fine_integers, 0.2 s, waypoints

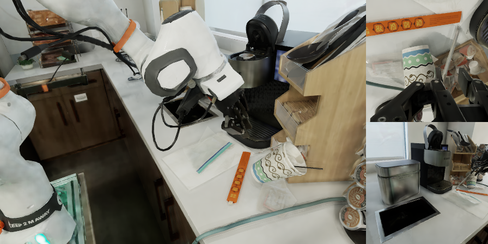R 564 -126 153, 46 -12 -88, 74 60 30, 29. Camera 204 -545 500, 34 80 -50, 90 -43 -9
56356,-12555,15325,12098,23620,1400,2932

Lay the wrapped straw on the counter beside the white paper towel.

57659,-12026,13650,13301,22507,1027,2913
